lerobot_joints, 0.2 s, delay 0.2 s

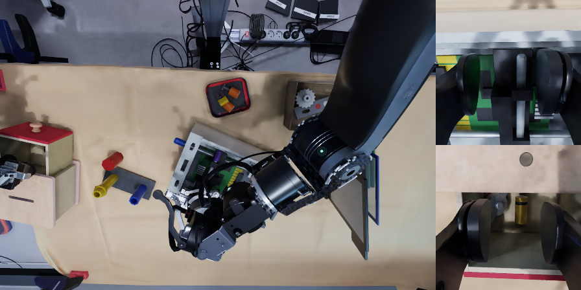R joints 33 63 -34 63 72 -3 -58, 356 -452 113, 40 -8 -91, -23 -97 -1, 38. L joints -64 2 71 52 -55 26 75, 426 -35 93, 25 -10 -96, -39 -92 0, 43. Camera 148 1 553, 32 -1 -95, -1 100 -2
{"right_j1.pos": 33.2, "right_j2.pos": 63.2, "right_j3.pos": -34.2, "right_j4.pos": 63.0, "right_j5.pos": 72.1, "right_j6.pos": -2.8, "right_j7.pos": -57.8, "right_grip.pos": 42, "left_j1.pos": -63.6, "left_j2.pos": 2.1, "left_j3.pos": 71.3, "left_j4.pos": 52.2, "left_j5.pos": -55.5, "left_j6.pos": 26.5, "left_j7.pos": 74.7, "left_grip.pos": 48}

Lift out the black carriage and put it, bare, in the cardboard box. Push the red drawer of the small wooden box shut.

{"right_j1.pos": -4.2, "right_j2.pos": 64.8, "right_j3.pos": -17.1, "right_j4.pos": 84.6, "right_j5.pos": 73.8, "right_j6.pos": -22.6, "right_j7.pos": -22.4, "right_grip.pos": 50, "left_j1.pos": -63.1, "left_j2.pos": 2.4, "left_j3.pos": 71.4, "left_j4.pos": 51.9, "left_j5.pos": -55.3, "left_j6.pos": 26.6, "left_j7.pos": 74.4, "left_grip.pos": 0}
